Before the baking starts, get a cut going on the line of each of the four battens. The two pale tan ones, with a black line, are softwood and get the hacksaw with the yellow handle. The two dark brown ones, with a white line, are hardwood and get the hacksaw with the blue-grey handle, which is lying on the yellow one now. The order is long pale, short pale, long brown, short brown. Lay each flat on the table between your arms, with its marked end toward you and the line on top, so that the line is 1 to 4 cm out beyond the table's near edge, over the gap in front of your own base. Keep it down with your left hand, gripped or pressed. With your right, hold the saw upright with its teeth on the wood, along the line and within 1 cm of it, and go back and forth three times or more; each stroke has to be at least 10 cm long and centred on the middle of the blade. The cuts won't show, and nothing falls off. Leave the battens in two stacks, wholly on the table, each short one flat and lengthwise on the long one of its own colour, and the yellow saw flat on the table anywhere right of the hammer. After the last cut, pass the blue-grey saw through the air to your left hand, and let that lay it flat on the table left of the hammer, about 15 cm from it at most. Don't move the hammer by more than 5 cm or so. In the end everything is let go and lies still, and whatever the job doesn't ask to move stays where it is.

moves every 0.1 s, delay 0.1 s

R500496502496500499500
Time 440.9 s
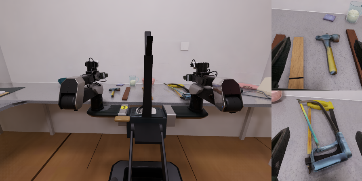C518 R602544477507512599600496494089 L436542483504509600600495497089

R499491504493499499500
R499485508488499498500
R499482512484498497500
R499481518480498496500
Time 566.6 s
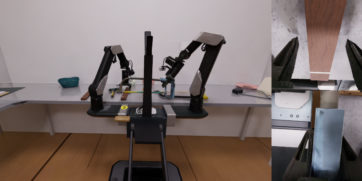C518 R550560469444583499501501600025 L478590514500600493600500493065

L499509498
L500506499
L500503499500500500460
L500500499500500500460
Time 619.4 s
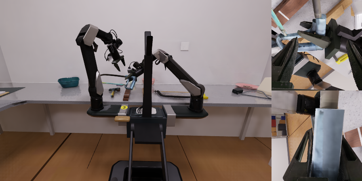C518 R481557501422542453519587545025 L474533506535587535550451572066

hold
L503507502500500499484
L506515504500499499484
L509526506499499499491
L510530507499500499500
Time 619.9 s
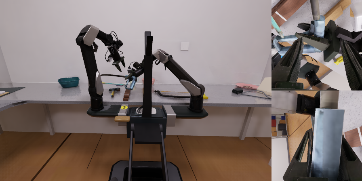C518 R481557501422542453520587545025 L476536508537585537548449571051

L507524504
L506520503
L507517505
L507518505499500499500
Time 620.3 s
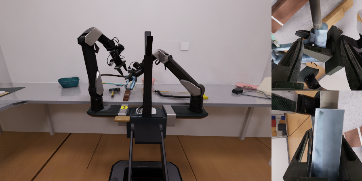C518 R481557501422542453519587545025 L478543510538585536548449571051

L506516504
L504511502
L503509502
L503508502
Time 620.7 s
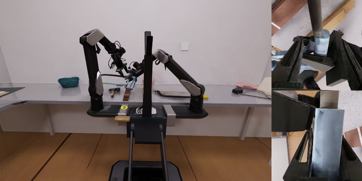C518 R481557501422542453519587545025 L480548512538585536547448572051

L503509502
L503509502
L503509503
L503507502
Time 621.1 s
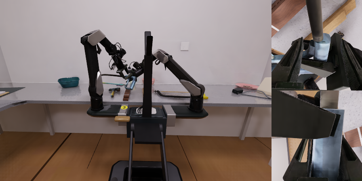C518 R481557501422542453519587545025 L481551513538585536547448572051

L502505501499500501460
L501503500499500500460
L501502500499500500464
L501500501500500500471
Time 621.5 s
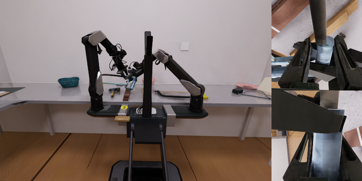C518 R481557501422542454520587546025 L482552513538586535547450572030

L501500501500500500471
L501501500500500500471
L501500500
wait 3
R500500500500500501530
R500500500500500501530
R500502501500501499524
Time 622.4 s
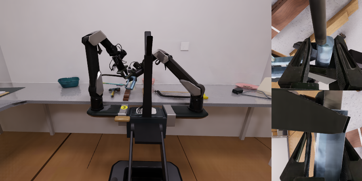C518 R481556501421540453517587546039 L482553513537586535547450573030

R501509500499501497505 L500498500
R501510500499501497500 L499497501
R501509499498501497500 L500496501
R501507499 L500496501
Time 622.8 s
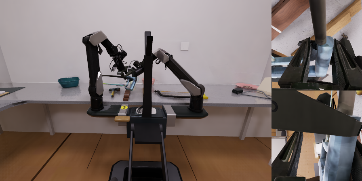C518 R481555501421540454517587546053 L482554512536587534548452573030

R504503502 L500497501
R508500504 L500497502
R516495509 L501498501
R523490515 L501499501
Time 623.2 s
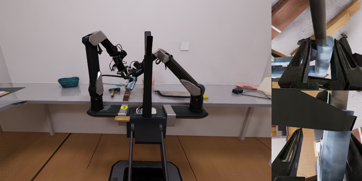C518 R482556501422541453518587546053 L482553512537586534548451573030

R528484520 L493501500499503501490
R530481521 L486503500498506502490
R532482520 L475505500497508504490
R533483518 L469507500496511505490
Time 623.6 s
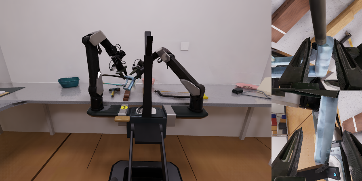C518 R492551507422541453518587546053 L479554512538587530554452569030

R534485514 L464508500496512506490
R535485510 L462510500495512507490
R534486507 L461511500494512507490
R532486505 L462511499493511507490
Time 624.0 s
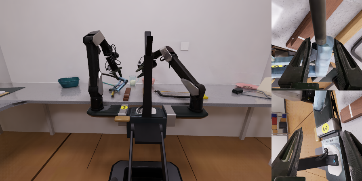C518 R506545511422541453518587546053 L464557511535592518574461555030

R524489504 L462511499493511507490
R517492503 L462512498493512507490
R508496502 L462513498492512507490
R504498502 L463513497492513507490
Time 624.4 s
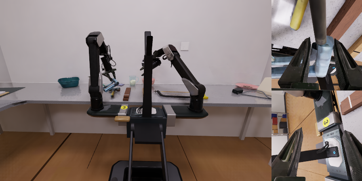C518 R513543512421541454518587546053 L451559512530595508585470543030

R502499501 L466517496492513507490
R501499501 L469522495492514507490
L474528494491515508490
R501499501 L477531493490516508490
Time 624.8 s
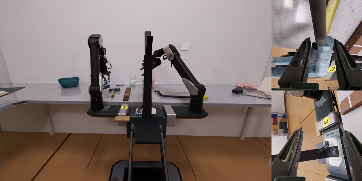C518 R513543512421541454518587546053 L437567512518598495596483522030

L479533493491517508490
L478534493491516508490
L480532492491515507490
L482529491491513507490
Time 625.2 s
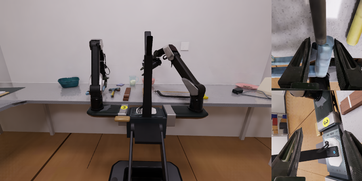C518 R513542512421541454518587546053 L430577512507599487600493501030

L488520491493508505490
L492517491494505503490
L494516492495504503490
L494517492495504503490
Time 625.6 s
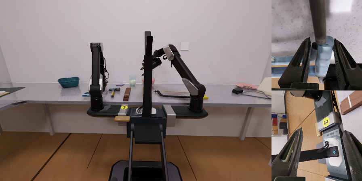C518 R513542512421541454518587546053 L426585512499598482599499489030

L496511491495503502490
L498509491496501501490
L498508492496500501490
L498510492496500501490
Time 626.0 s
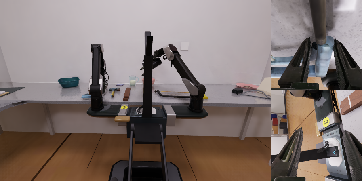C518 R513542512421541454518587546053 L425588512498598482599500486030

L498510492496500501490
L499509492496500501490
L499509492496500501490
L499507492496500501490
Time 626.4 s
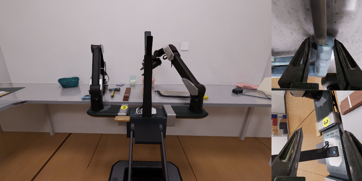C518 R513542512421541454518587546053 L425592512497598481599500486030

L499505492496500501519
L499504491496500500519
L499504491496500500516
L500504492496500500500
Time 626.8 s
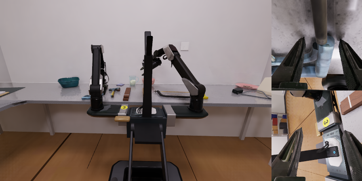C518 R513542512421541454518587546053 L425592512497598481599501486046

L500504492496500500500
L500502494
L500502495
L500502497
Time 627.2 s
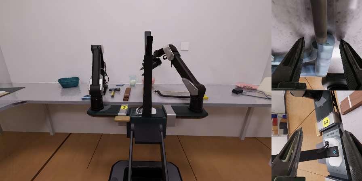C518 R513542512421541454518587546053 L425592511497598480599500486047

L500501498
hold
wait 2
L500494501
L500489502
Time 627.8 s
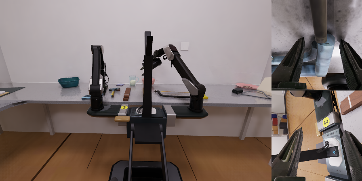C518 R513542512421541454518587546053 L425592509497597477599500486047

L500479506
L500471508
L499464506503500500532
L498462503503500500532
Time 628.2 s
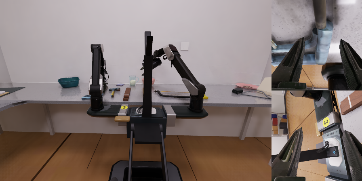C518 R513542512421541454518587546053 L425585510497597476599499486054

L496460500502500500519
L496460499
L496463498
L496465498
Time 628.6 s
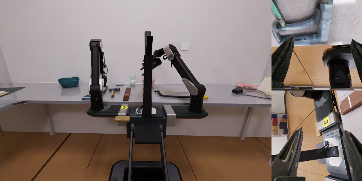C518 R513542512421541454518587546053 L424570509497597476599499486079

L496473498
L497480500
L499489501
L500495501
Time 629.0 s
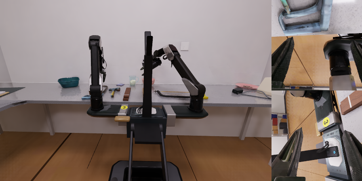C518 R513542512421541454518587546053 L423561508497597477599499486079

L500498501
hold
hold
hold
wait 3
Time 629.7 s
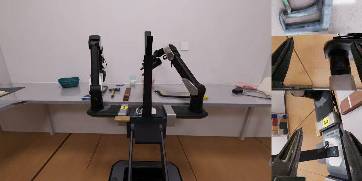C518 R513542512421541454518587546053 L423561508497597478599500486079

hold
hold
hold
hold
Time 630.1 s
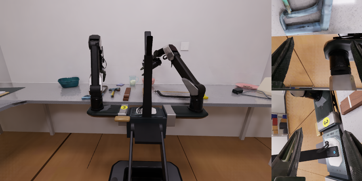C518 R513542512421541454518587546053 L423561508497597478599500486079

hold
hold
hold
hold
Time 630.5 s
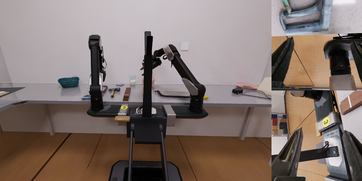C518 R513542512421541454518587546053 L423561508497597478599500486079

hold
hold
hold
hold
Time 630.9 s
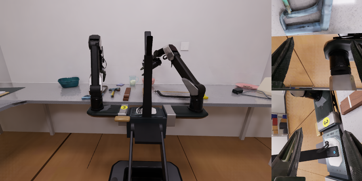C518 R513542512421541454518587546053 L423561508497597478599500486079

done
